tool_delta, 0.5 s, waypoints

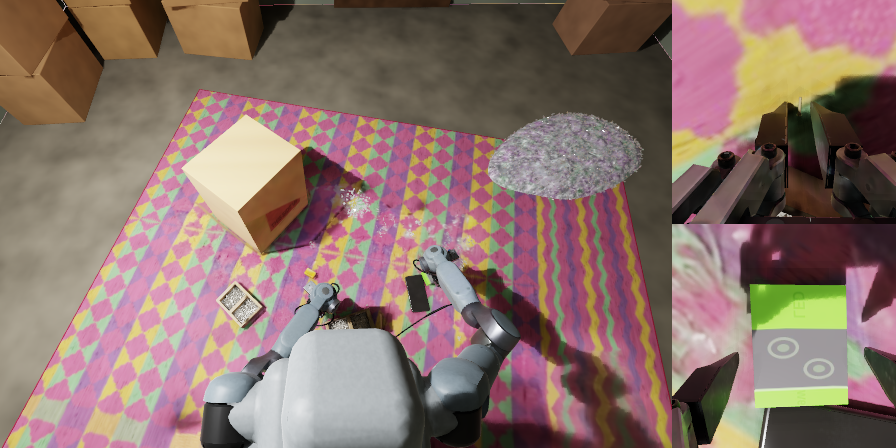R 451 1407 427, 22 97 7, 35 -1 -94, 82. L -32 1428 267, 0 100 0, 69 0 73, 15. Camera 1440, 1 90 44, 100 -1 0

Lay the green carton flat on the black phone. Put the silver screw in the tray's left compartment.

R502499509500500500473 L499500502500501500486
